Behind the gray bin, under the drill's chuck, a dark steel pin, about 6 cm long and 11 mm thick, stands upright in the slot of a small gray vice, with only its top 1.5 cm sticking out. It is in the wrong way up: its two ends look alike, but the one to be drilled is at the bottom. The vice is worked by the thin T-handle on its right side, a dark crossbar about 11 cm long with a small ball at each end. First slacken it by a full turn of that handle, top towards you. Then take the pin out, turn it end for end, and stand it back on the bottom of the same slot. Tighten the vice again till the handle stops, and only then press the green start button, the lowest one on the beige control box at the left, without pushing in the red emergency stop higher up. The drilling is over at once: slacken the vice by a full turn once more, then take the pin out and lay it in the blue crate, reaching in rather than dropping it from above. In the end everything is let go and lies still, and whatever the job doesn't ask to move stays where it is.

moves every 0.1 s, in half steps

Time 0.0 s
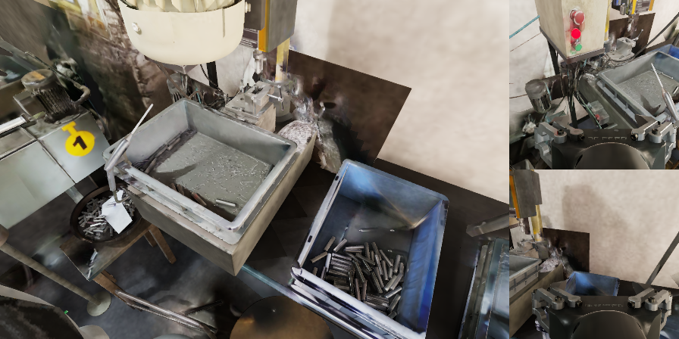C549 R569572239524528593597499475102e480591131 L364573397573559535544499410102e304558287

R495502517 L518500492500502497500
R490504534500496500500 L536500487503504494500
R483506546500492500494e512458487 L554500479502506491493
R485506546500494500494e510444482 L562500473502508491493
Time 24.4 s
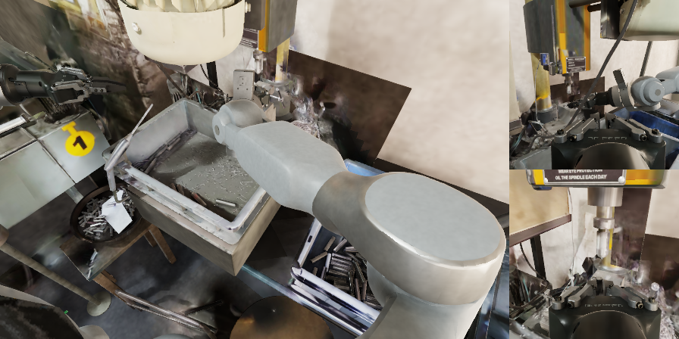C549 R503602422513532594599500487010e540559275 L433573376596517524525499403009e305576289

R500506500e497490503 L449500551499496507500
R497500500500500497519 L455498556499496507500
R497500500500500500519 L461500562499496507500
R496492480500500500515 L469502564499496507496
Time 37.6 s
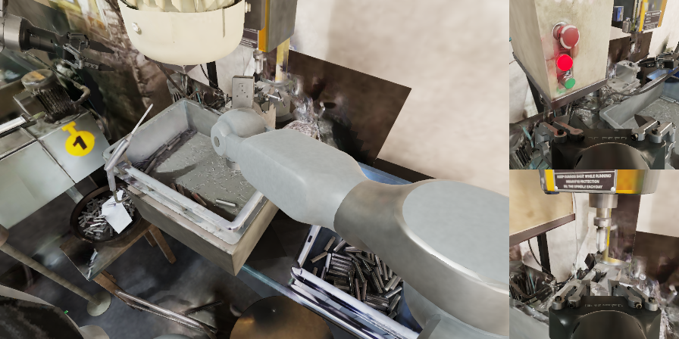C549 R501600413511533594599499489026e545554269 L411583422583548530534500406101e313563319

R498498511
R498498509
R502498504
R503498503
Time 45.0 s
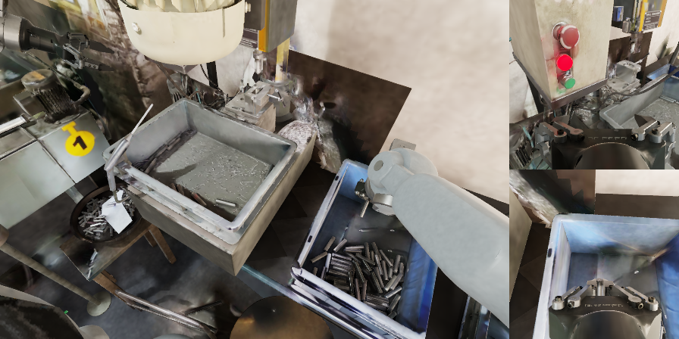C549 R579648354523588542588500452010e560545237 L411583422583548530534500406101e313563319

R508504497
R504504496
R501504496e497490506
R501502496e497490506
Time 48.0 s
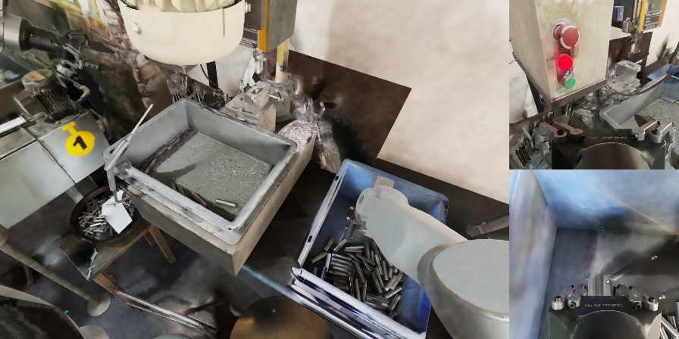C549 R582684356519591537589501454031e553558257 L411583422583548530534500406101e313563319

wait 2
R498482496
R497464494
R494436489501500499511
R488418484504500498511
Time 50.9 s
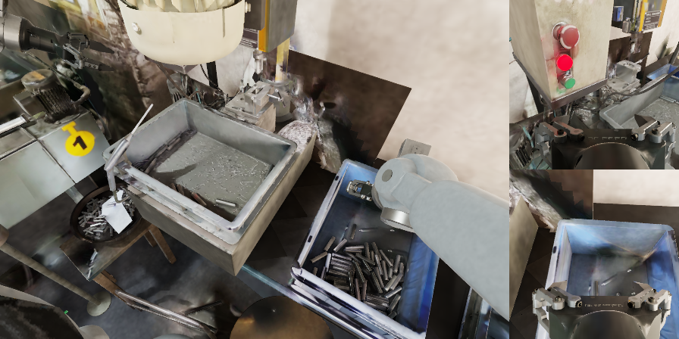C549 R576636345524585548589500454101e558529229 L411583422583548530534500406101e313563319

done
